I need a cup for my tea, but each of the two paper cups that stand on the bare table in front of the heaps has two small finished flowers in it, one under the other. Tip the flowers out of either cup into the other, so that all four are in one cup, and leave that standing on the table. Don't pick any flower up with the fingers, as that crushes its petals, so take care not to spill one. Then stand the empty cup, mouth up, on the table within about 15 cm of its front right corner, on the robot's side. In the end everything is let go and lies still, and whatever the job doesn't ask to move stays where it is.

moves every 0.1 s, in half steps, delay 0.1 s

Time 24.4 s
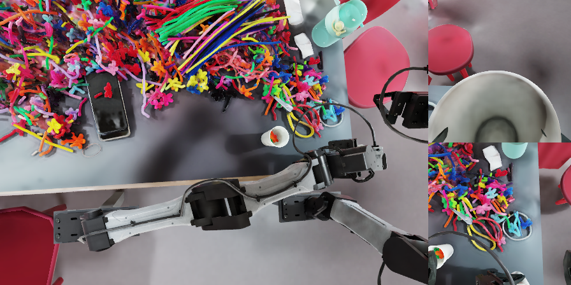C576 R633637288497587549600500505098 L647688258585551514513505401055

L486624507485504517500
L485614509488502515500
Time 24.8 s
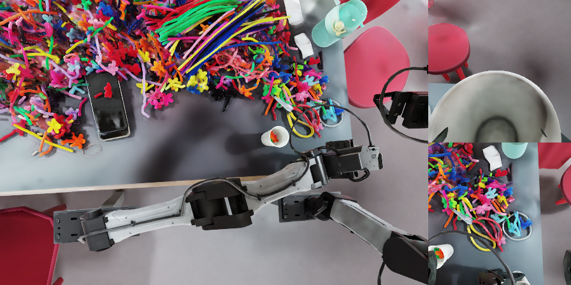C576 R633637288497587549600500505098 L648692257585551513513503401055

L485598509490502516500
L485596509490502516500
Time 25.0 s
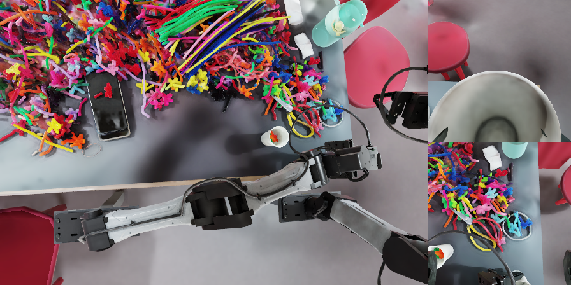C576 R633637288497587549600500505098 L647692257585552513513503401055

L485596509490502516500
L485596509490502516500
L487588509490502514500
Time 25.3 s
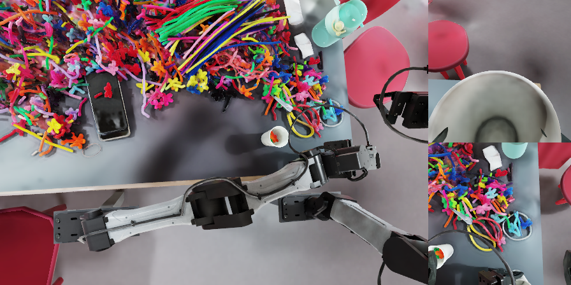C576 R633637288497587549600500505098 L647693257585552512513503401055

L489562503493502511500
L494528498497502505500
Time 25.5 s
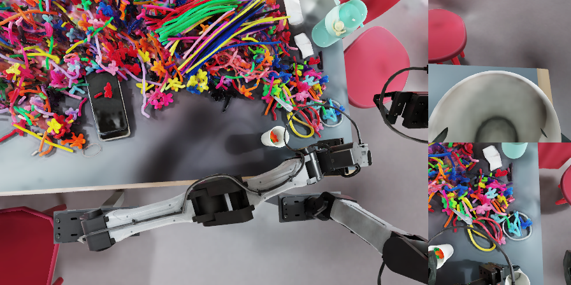C576 R633637288497587549600500505098 L646702259582556510512500401055

L497506495
L497506495
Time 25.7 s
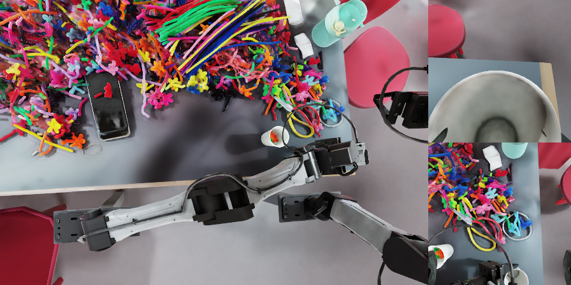C576 R633637288497587549600500505098 L646703259582557510512500401055

L497506495
L497506495
L499506496
L497506495
L499504496499500502523
L499504496499502502523
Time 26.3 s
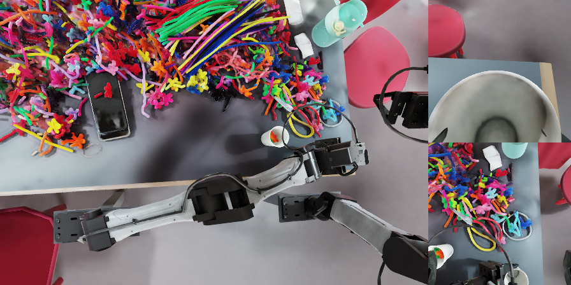C576 R633637288497587549600500505098 L645704259581558509512499401060

L504492499501500498513
L510480503503500495500
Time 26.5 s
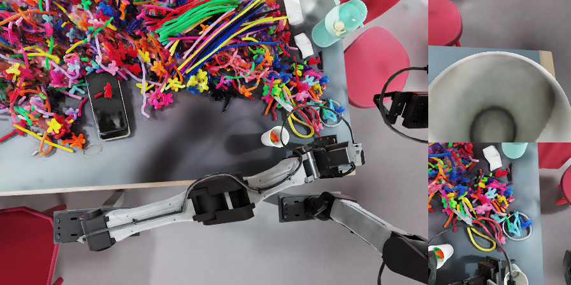C576 R633637288497587549600500505098 L644707258580560508511498401077

L508480502503500495500
L507480504503498495500
L503466503503498495514
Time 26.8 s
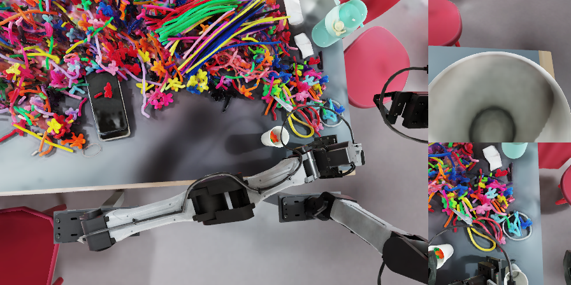C576 R633637288497587549600500505098 L644707258580560508511498401077

L499452504503498495514
L491420504503498495507
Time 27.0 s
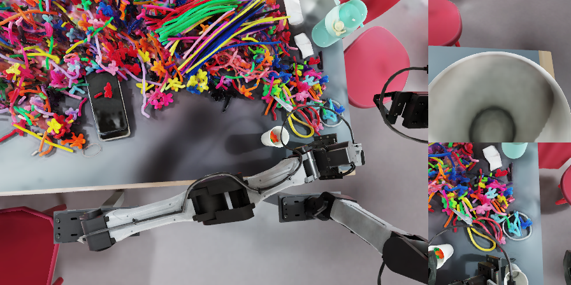C576 R633637288497587549600500505098 L644707258580560508511498401087

L482386504503498495500
L477356502504498493500
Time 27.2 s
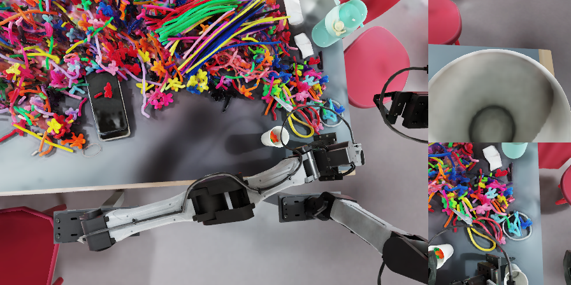C576 R633637288497587549600500505098 L643707258579561508511498401090

L479332501505498489500
L485362502505498489500
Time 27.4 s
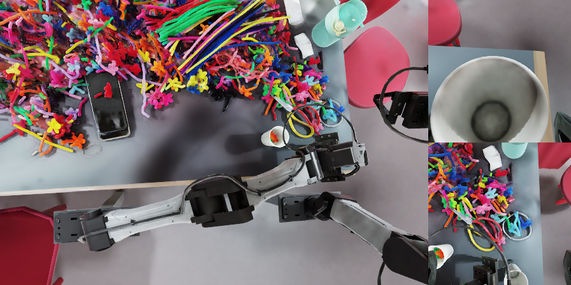C576 R633637288497587549600500505098 L642702257578562508511498401091

L492406506505498489500
L496442507504498493500
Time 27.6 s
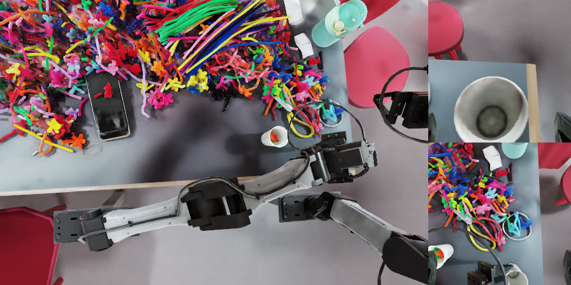C576 R633637288497587549600500505098 L641692257579560508511498401091

L495454505502498494500
L494452507502498494500
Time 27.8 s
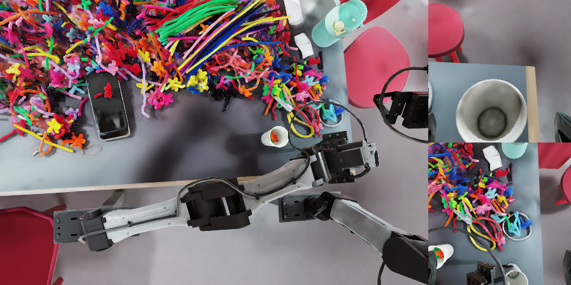C576 R633637288497587549600500505098 L641691257580560508511498401091

L494452507503498495500
L497454505503500495500
L497458505503500495500
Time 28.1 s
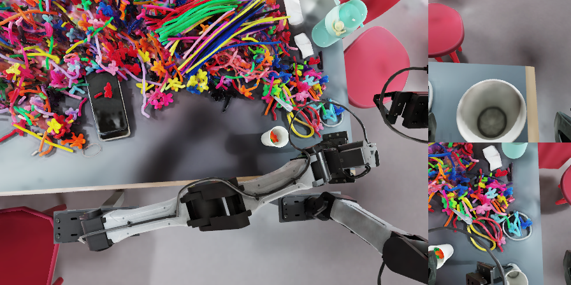C576 R633637288497587549600500505098 L641689257580560508511498401091

L498472506
L498490506
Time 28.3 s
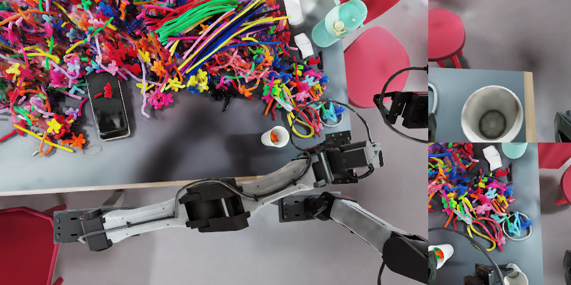C576 R633637288497587549600500505098 L641686257581559508511499401091

L498504506
L499506504
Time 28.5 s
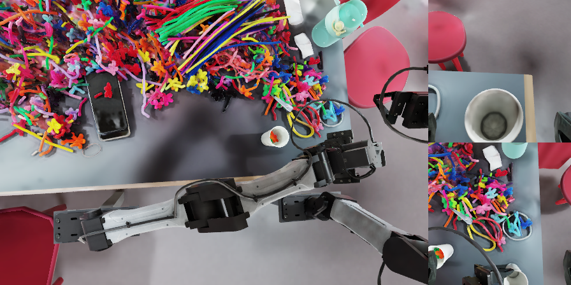C576 R633637288497587549600500505098 L641684258581558509512499401091

L500506500
L501506498
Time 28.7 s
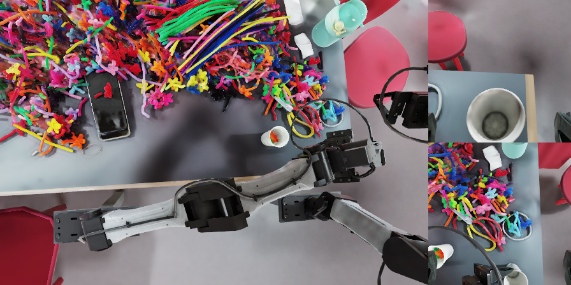C576 R633637288497587549600500505098 L641684258581558509512499401091

L501506498
L501506498
L501506498
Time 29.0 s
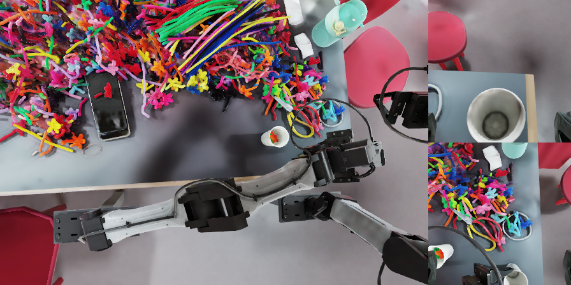C576 R633637288497587549600500505098 L641684258581558509512499401091

L501504498
L501504498
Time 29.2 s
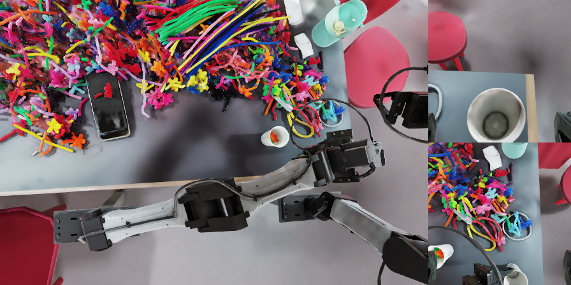C576 R633637288497587549600500505098 L641684258581558509511499401091

L501504498
L501504498
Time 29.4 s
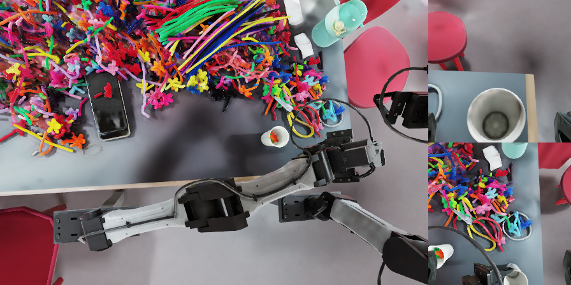C576 R633637288497587549600500505098 L641684258581558509511499401091

L501504498
L501504498
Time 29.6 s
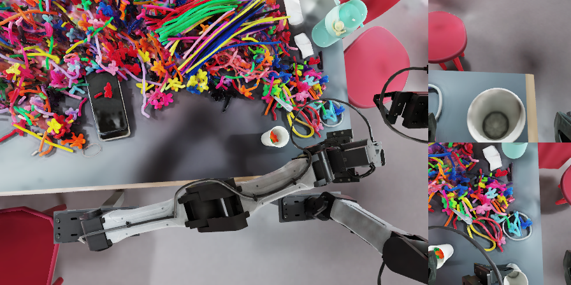C576 R633637288497587549600500505098 L641684258581558509511499401091

L500504500
L500504500
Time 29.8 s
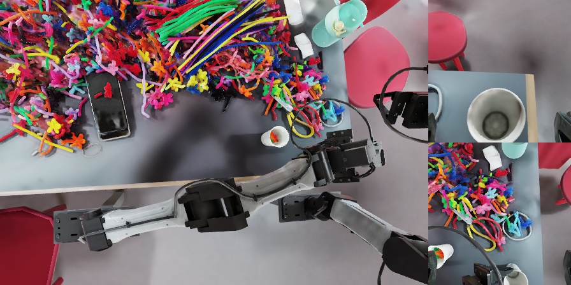C576 R633637288497587549600500505098 L641684258581558509511499401091

hold
L501504498
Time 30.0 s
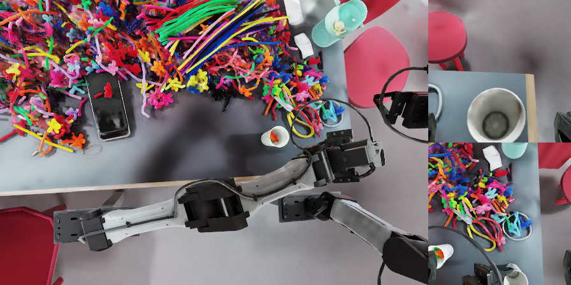C576 R633637288497587549600500505098 L641684258581558509511499401091

L500504500
L500504500
L500504500
L500504500
done
